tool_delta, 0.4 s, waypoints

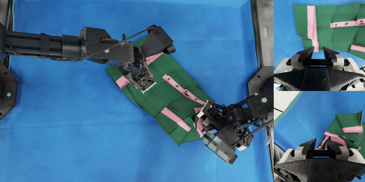R 242 726 36, -21 95 -23, -77 -2 64, 34. L 16 716 216, 13 99 8, 62 -1 -79, 33. Camera 792, 3 98 22, 100 -3 0

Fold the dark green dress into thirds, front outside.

R489489525499498506501 L534576518501522494501
